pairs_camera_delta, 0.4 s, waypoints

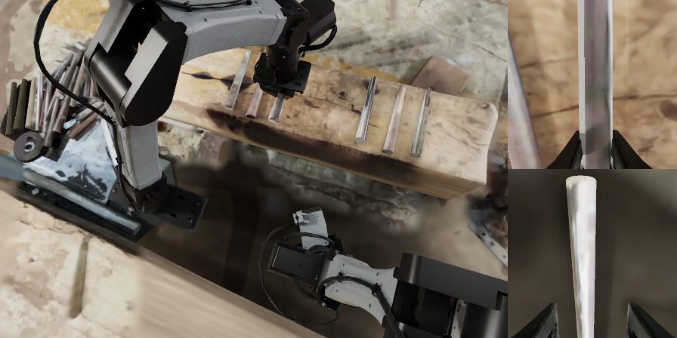R 137 178 771, 6 -4 100, 96 -26 -7, 46. L 62 -166 743, 8 27 96, 95 26 -16, 19. Camera 862, -10 -25 -96

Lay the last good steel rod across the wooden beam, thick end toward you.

R: position x=-5 y=-1 z=+45 rotation rx=+0.7 ry=-2.1 rz=+0.4 grip=+1 | L: position x=+5 y=+2 z=+18 rotation rx=+0.0 ry=+0.1 rz=+0.0 grip=+16
